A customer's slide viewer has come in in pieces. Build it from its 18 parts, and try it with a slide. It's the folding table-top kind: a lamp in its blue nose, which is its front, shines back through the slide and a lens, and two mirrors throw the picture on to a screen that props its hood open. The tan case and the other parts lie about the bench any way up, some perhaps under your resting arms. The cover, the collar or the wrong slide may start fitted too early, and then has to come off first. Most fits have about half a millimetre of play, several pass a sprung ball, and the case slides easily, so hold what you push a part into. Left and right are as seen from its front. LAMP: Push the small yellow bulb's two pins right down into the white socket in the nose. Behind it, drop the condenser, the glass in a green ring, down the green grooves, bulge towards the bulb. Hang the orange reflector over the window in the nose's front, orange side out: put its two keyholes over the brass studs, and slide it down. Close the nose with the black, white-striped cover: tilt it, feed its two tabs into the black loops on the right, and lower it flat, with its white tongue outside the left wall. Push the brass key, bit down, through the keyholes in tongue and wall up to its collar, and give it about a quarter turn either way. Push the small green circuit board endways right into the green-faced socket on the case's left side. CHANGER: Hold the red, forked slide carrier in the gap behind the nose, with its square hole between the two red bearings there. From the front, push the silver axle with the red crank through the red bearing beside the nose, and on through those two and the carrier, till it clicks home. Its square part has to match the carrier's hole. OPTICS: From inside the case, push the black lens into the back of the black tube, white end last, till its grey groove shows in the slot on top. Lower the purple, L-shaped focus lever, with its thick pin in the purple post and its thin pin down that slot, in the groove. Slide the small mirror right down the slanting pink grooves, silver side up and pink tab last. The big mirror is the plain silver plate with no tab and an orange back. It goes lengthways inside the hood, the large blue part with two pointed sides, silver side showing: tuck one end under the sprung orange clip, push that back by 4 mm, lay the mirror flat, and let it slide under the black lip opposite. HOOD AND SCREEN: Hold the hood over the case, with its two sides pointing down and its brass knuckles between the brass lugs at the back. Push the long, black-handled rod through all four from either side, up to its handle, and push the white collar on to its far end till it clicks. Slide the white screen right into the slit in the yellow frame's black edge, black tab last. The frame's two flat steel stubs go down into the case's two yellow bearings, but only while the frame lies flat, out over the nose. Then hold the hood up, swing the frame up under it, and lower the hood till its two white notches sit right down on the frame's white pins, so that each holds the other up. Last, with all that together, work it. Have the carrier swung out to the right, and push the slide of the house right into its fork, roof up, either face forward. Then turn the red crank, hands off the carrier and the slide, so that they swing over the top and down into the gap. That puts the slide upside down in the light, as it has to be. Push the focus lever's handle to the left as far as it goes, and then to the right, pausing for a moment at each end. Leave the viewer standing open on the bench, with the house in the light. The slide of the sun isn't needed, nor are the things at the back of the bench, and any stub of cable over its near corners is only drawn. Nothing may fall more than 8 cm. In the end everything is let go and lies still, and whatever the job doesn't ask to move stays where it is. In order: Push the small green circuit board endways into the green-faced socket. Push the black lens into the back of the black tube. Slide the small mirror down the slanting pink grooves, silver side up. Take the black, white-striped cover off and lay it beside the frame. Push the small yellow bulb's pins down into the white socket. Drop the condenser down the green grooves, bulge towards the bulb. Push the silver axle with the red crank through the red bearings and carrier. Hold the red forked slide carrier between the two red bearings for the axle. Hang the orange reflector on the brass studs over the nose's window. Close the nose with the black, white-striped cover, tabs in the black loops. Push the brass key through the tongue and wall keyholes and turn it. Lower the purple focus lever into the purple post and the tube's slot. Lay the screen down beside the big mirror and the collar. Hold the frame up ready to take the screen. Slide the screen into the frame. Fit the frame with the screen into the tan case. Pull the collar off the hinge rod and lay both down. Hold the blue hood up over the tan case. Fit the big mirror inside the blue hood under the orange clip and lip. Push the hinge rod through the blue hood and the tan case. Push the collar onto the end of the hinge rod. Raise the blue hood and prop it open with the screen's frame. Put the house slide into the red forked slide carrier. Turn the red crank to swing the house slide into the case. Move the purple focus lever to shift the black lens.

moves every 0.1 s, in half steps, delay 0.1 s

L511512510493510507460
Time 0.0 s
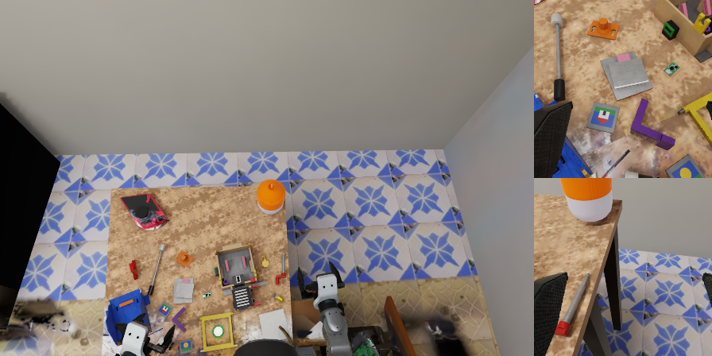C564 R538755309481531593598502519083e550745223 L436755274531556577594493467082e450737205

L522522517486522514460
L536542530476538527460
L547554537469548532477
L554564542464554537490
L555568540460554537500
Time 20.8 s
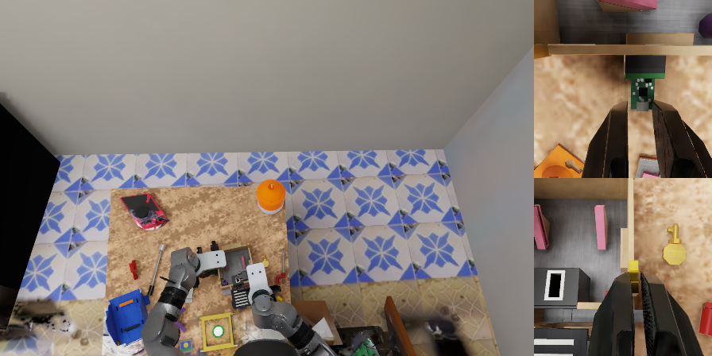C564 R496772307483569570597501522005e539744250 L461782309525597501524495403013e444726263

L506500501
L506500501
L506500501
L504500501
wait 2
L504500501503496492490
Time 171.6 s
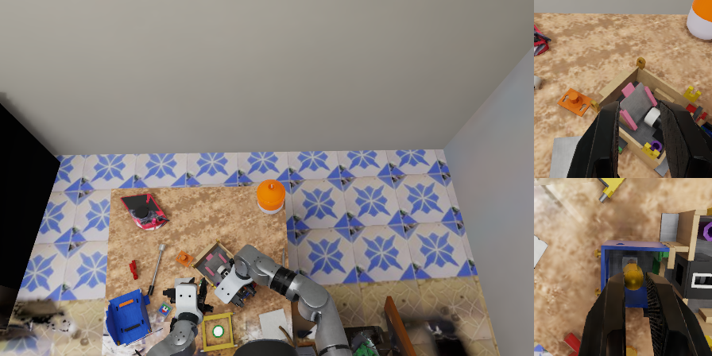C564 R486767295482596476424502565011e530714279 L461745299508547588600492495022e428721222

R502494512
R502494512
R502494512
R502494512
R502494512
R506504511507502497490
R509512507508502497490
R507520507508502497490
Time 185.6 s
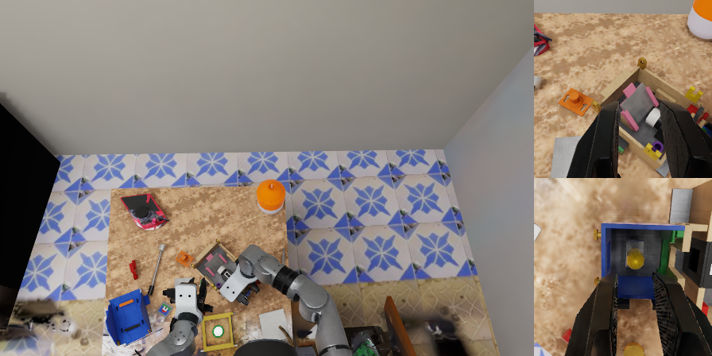C564 R489772297484596478424502565020e531715279 L460745299507547588600493495022e428721222

R495492503
R495492503
R495492503
R495492505
R497494506
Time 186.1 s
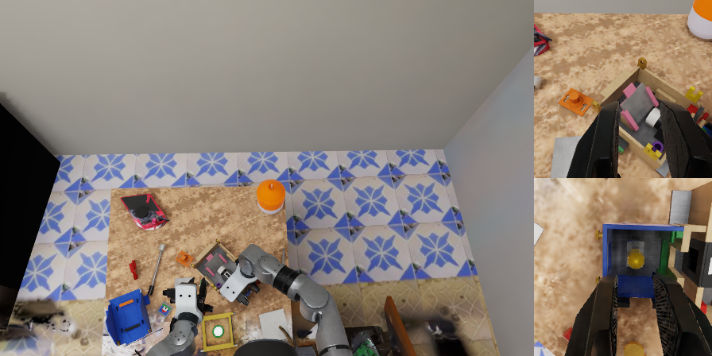C564 R489771297484596478424502565020e531715279 L460745299507547588600493495022e428721222

R497494506
R497494506
R495494505
R497494506 L482502495
R497494506 L467504491502498500500
R495494503 L451500491504496503500
R495494503 L444492494507494505500
R490492486500502500527 L452492495505494505500
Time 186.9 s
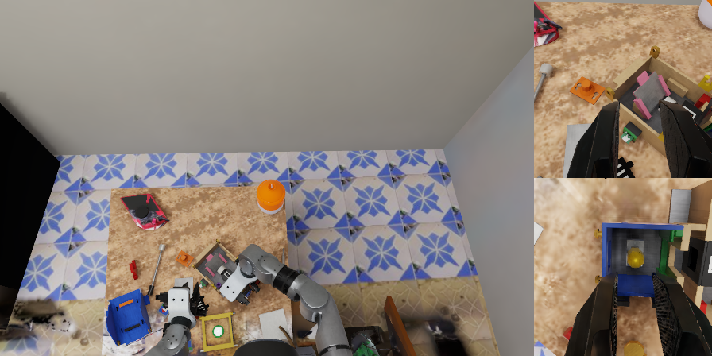C564 R489771297484596478424502565020e531715279 L455747296506550587600492497022e428718217

R483492467501504496527 L462490498505494505500
R470500445501510494516 L479490503506496503500
R463508432501516492500 L488494502
R461512434501520492500 L493496503
R459512435505522497500 L496496501
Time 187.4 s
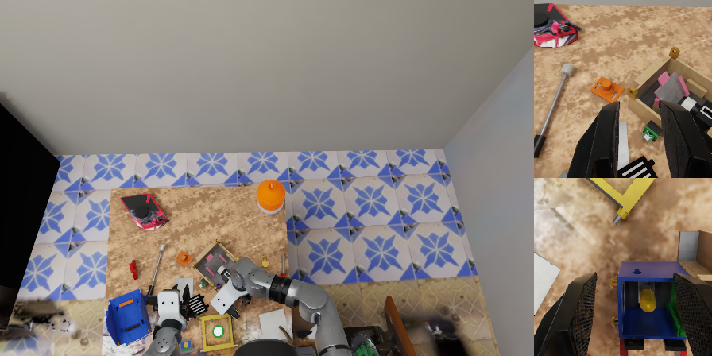C564 R484771287486597478428506569046e530716278 L449747295503548587600494500022e428715213

R460512442506524503500 L496498501
R465508448505524505500 L496498501e496488501
R474504468505518505500 L496498501e496488501
R479504477505514505500
R481504479505512505500
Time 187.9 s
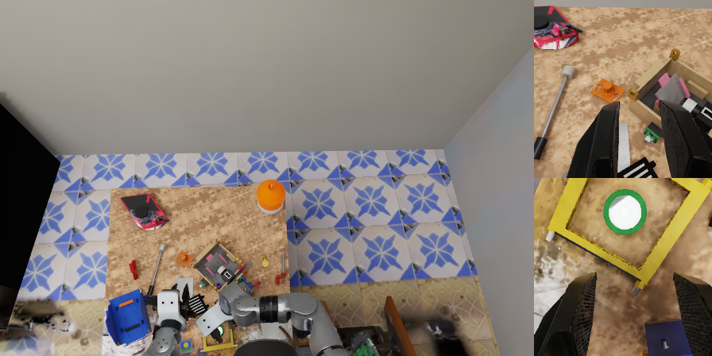C564 R477774275483597482439504579046e526721275 L449746295503548588600495500022e428714213

R479504477503510507500
R481504481503510507500
R484502486503508505500
R485500490501506504500
R487500492
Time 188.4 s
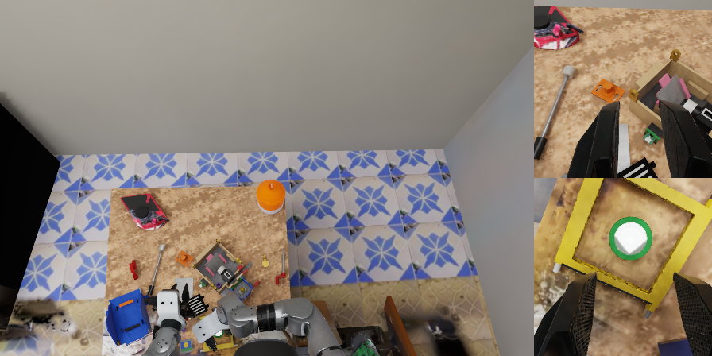C564 R474775271480597484445502584046e524723272 L449746295503548588600494500022e428714213

R489502492
R487504492501504504500
R489506494501504504500
R489506492503504505500 Le495488503
R492502497 Le495488503
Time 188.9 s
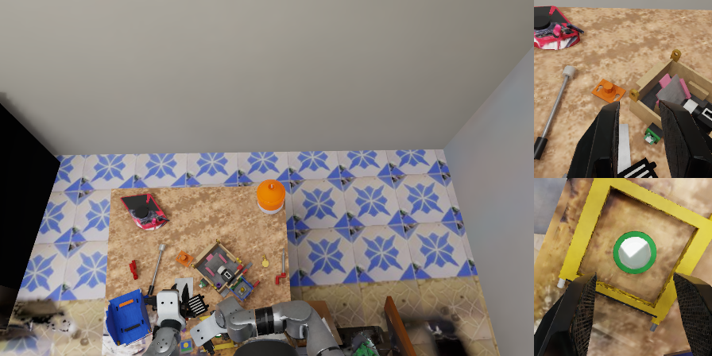C564 R473776268478596485447501585046e523725271 L449746295503548588600495500022e428714213

R494500497
R494496499
R494498499
R494498499
R494498499
R494498499
R494498499
R494498499
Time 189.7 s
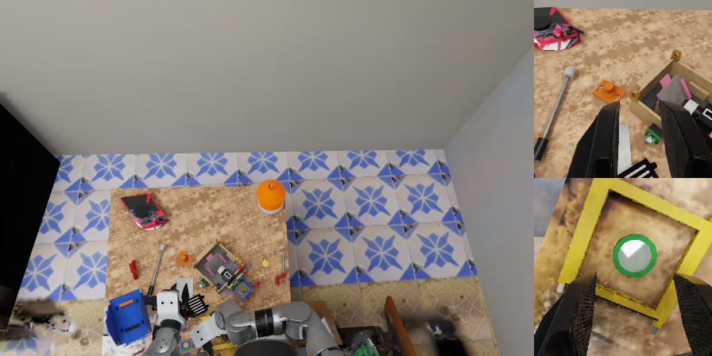C564 R473777268478596486448500585046e523725270 L449746295502547588600495500022e427712214

R494498499
R498498500
R502498502
R502498502
hold
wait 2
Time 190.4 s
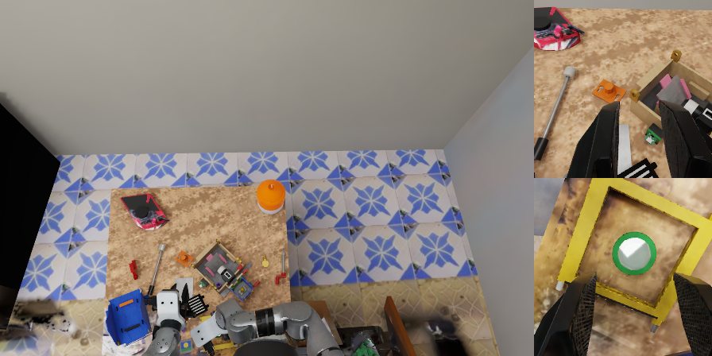C564 R473777268477596486447500585046e523725271 L449746295502547588600495500022e427712214

hold
hold
R498504500500498498500
R496510499503496496500
R496514499503496496500
R496516499505496497500
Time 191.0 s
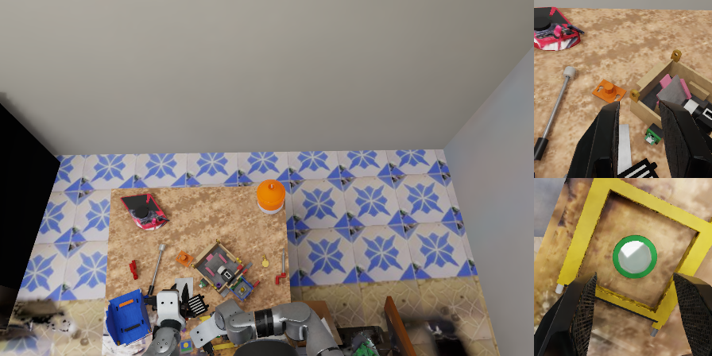C564 R473777268478597486447500585046e523725270 L449746295502547588600495500022e427712214

R496518501505496497500
R496518499
R498518500
R498518498
R496518497
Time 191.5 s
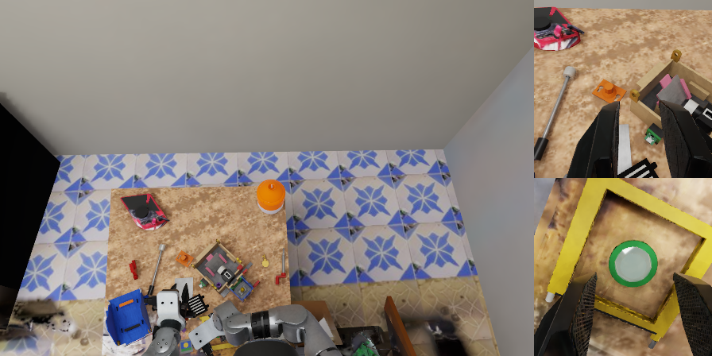C564 R472781268479597488445499584046e521726269 L449746295502547588600495500022e427712214

R496518497
R496518497
R496516497
R498512498
R500506498
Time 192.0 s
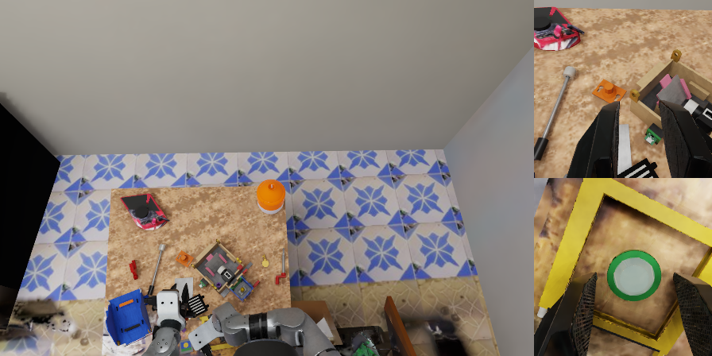C564 R471784268479597488445499584046e520727267 L449746295502547588600495500022e427712214

hold
R500500500
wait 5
R500498500
hold
hold
hold
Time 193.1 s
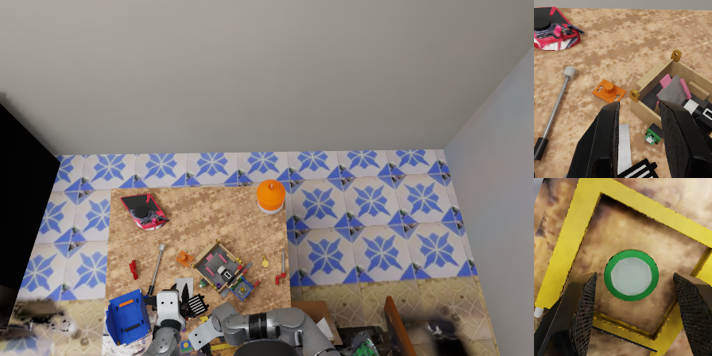C564 R471784268480597488445499583046e520727267 L449746295502547588600495500022e427712214

R500498498
hold
R498496498
hold
R500498498500500502460
R498498498500500502460
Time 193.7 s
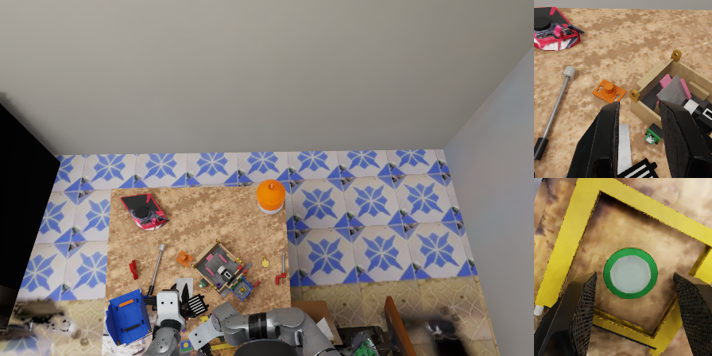C564 R471784268480597489445498583040e520727267 L449746295502547588600495500022e427712214

R498498498498500502468
R500500498498502500468
R500500498498502500468
hold
hold
hold
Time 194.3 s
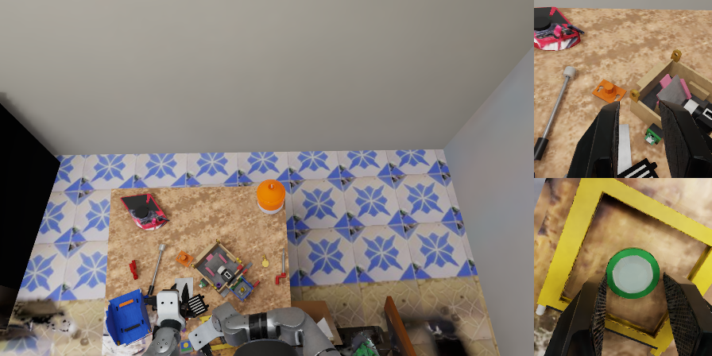C564 R471783268480597488445499584033e521727268 L449746295502547588600495500022e427712214

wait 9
R502482500500500502490
R504466501499500504490
R525456512496506526490
R545458523492512543490
R567460536499520563490
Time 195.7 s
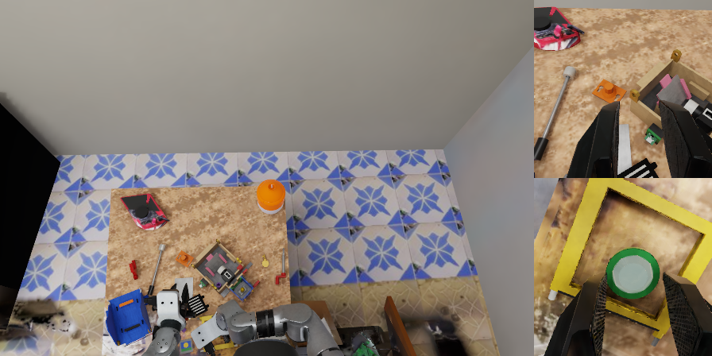C564 R475780270473595486449498586033e528727269 L449746295502547588600495500022e427712214

R565452536510522572490
R571444543528524571490
R573436553545526565490
R572434557558518549490 L518510503497506492500
R572438557562510535490 L533522507495510481500e495508518
